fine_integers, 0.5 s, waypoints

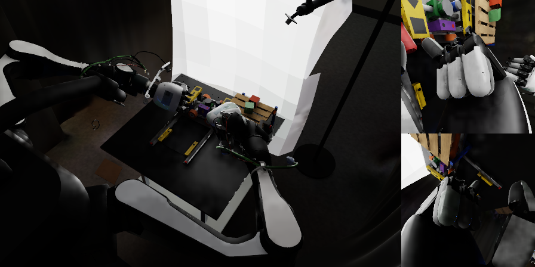R 386 -170 133, -25 23 -94, -67 -74 0, 51, tips 35 108 72, 37 34 78, 23 74 6, 39 72 -7, 54 70 -19. L 512 80 88, 33 1 -94, -1 -100 -1, 21, tips 36 -97 73, 36 -50 75, 19 -74 13, 34 -73 -1, 49 -73 -14. Camera -164 -429 899, 55 34 -77, 53 -85 0
38650,-16954,13254,-27725,10759,4846,5101,3515,10842,7174,3710,3351,7782,2306,7431,582,3873,7237,-687,5419,7047,-1941,51204,7976,8845,-30867,214,-5295,2114,3582,-9744,7321,3561,-4999,7539,1935,-7364,1344,3401,-7322,-59,4858,-7294,-1427

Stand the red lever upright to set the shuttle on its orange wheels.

38668,-16941,13263,-27721,10765,4840,5613,3515,10833,7174,3713,3383,7776,2308,7431,584,3876,7237,-683,5421,7048,-1938,49840,8770,8706,-30823,62,-5177,2895,3574,-9836,7346,3561,-4999,7539,1934,-7364,1344,3401,-7322,-59,4848,-7294,-1439
